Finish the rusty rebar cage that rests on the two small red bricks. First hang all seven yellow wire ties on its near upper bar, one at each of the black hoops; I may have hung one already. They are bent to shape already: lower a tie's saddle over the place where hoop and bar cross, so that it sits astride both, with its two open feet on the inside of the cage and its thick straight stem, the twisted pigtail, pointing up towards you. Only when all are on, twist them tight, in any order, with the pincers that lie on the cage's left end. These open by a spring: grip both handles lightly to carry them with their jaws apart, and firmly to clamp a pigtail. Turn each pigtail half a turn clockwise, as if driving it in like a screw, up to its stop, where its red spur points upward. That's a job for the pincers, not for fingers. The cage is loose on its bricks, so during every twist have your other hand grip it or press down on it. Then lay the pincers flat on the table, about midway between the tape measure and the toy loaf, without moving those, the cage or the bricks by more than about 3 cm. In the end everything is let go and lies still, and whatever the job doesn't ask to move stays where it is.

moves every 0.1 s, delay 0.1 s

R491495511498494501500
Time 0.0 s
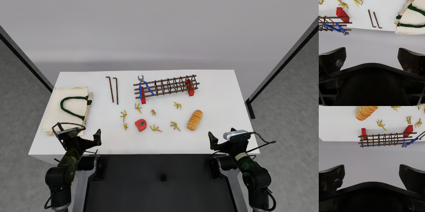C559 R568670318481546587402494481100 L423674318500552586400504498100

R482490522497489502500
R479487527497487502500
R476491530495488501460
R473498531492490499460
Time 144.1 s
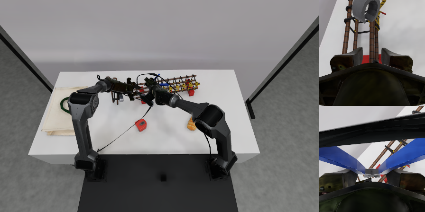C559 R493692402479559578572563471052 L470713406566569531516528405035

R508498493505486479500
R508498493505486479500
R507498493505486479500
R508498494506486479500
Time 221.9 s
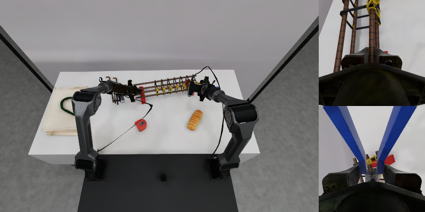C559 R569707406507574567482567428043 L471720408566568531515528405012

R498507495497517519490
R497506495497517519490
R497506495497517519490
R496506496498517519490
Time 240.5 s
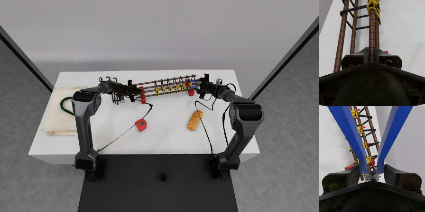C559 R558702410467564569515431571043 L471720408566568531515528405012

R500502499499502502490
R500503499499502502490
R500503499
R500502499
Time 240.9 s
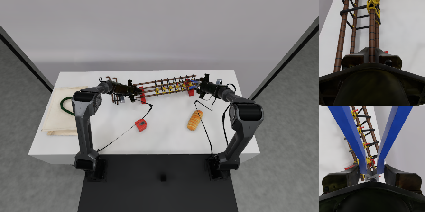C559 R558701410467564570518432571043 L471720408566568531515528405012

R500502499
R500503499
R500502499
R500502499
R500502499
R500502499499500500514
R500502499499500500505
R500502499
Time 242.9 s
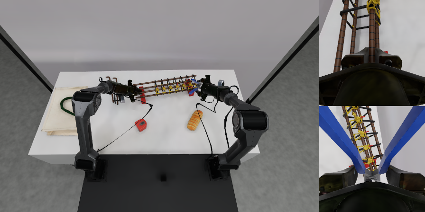C559 R555697401469566568507430571052 L471720408566568531515528405012

R479507483504486480500
R481508485504486480500
R482510485504486480500
R482511485504485480500
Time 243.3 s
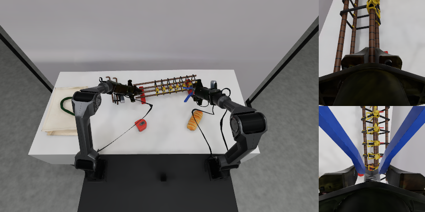C559 R547701395471570565482429568052 L471720408566568531515528405012

R482512485504485480500
R483513486504485480500
R484514486504484480500
R484517486503484480500
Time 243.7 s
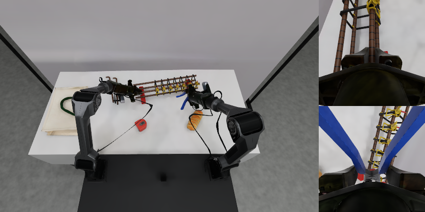C559 R541705390474573563457433560052 L471720408566568531515528405012

R485520486502484480500
R485522486502484480500
R485522487502484480500
R486522487502484480500
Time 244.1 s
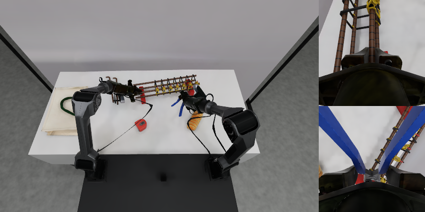C559 R535711385477576560437441550052 L471720408566568531515528405012

R486521487502484480500
R487521487502485481500
R487522487502485481500
R488522487502485481500
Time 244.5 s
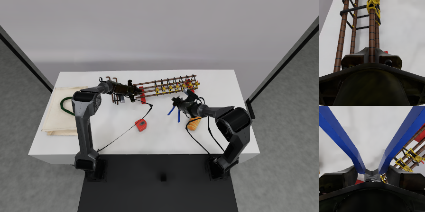C559 R528719380481579558416456533051 L471720408566568531515528405012

R488521487503484481500
R488520488503484481500
R488520488504484482500
R488519488504483482500
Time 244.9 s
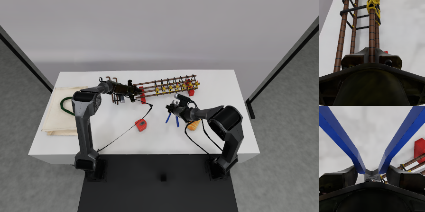C559 R523726375485581557405472515051 L471720408566568531515528405012

R493512493504489487500
R494510494504489488500
R494509495504490488500
R495509496504489488500
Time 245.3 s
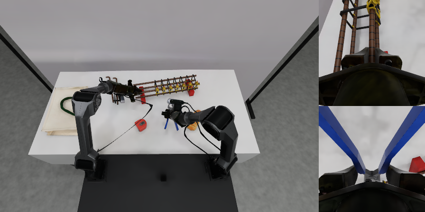C559 R520730371487581557401483502051 L471720408566568531515528405012

R497506498504492491500
R497504499504494493500
R497503500504494493500
R497504499504494493500
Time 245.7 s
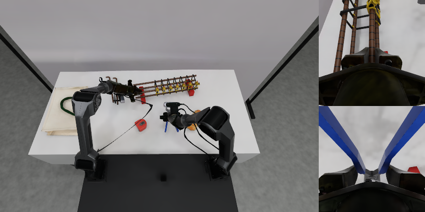C559 R518732369488581558401491493051 L471720408566568531515528405012

R497504499504494493500
R496503499504493493500
R496502500504493493500
R498501502503495495500
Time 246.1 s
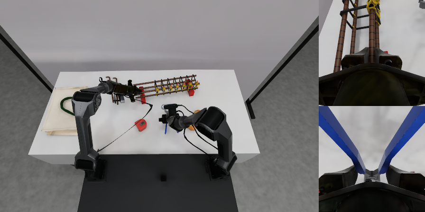C559 R517734368489580559401496486051 L471720408566568531515528405012

R500499503503498497500
R501498503503499498500
R502498504503499498500
R502498504502500498500
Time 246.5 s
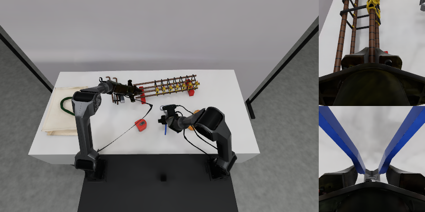C559 R516734368489580559401498484051 L471720408566568531515528405012

R503499503
R502499502
R502499502
hold
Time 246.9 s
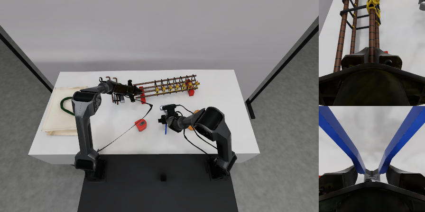C559 R516734368490579560401500483051 L471720408566568531515528405012

hold
hold
R500515501499499501500 L500500500500500500525
R499529502 L500500500500500500525
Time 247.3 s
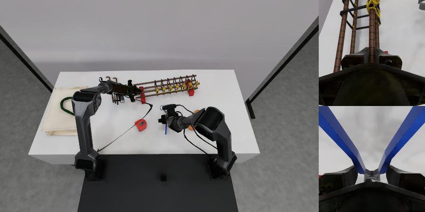C559 R517735368490579560401500483051 L471721408566568531516528405017

R499532501 L500499499500500500519
R500527501 L504492497
R501517502 L502480495500503498500
R501511502 L499471494500503498500
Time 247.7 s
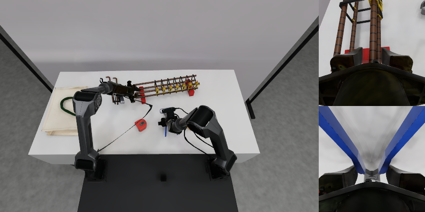C559 R516745368489580559402500483051 L469723408564570532517528406035

R501505502 L495460493
R501502502 L492454493
R501500502 L494466495
R501500502500500501525 L493465494
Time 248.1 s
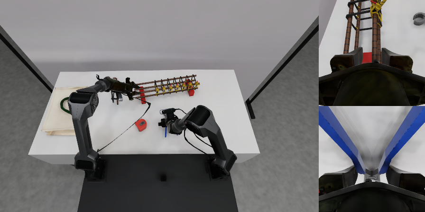C559 R516746368489580559402500482051 L468711407565569531517527405035

R501500502500500501525 L492462494
R501500501500500501513 L494467496
L497477498
R501501499 L499487500
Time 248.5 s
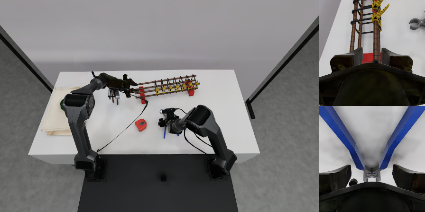C559 R516746369488579560402499482075 L466704405565569531517527405035

R502493498 L500491500
R502485497 L501492501
R502472495 L501492501
R503462492 L501492501
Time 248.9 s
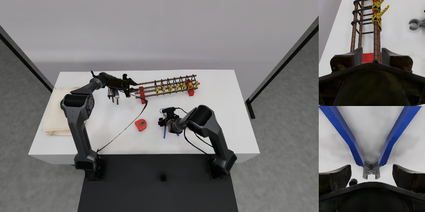C559 R516742370488578561402499482075 L466703405566569530516527405035

R503467491 L500494501
R506468499500502502500 L500497500
R509468506502504504500
R511466512504505506500
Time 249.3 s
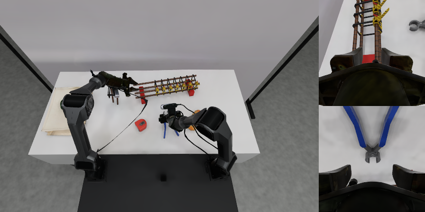C559 R517730371488577563401497485075 L466702406566569531515528405035

R514464514505506507500
R516464514505506508500
R516465513505506508500
R517465512506506508500
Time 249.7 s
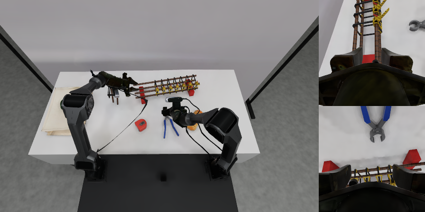C559 R522718377487571569401490492075 L466702406566569531515528405035

R517465510506506507500
R517467509506505507500
R511476505504503505500
R511480503503503504500
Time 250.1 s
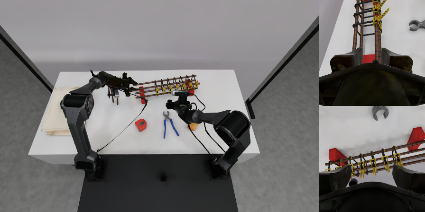C559 R527707382487565575402483498075 L466702406566569531515528405035

R509483502503502504500
R509483501503502504500
R508486501502502503500
R506488500502501503500
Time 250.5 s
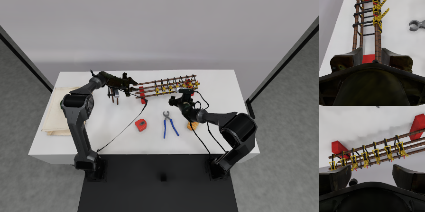C559 R530702383487561578402479501075 L466702406566569531515528405035

R505490500
R504491499501501502500
R503491499
R502492499501500502500
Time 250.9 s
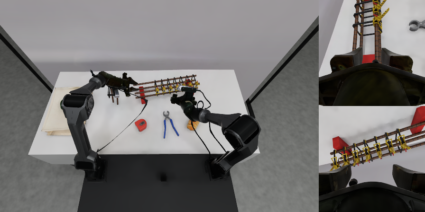C559 R532699384488560579403478502075 L466702406566569531515528405035

R503492499
R501494499
R499496498
R498498497
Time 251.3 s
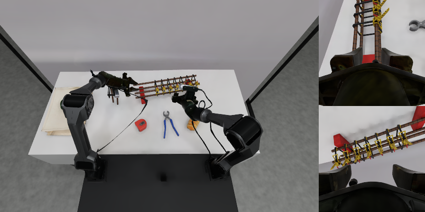C559 R533697385489558580403477503075 L466702406566569531515528405035

R497499497
R498499497
R498499497
R498500497
R499500498
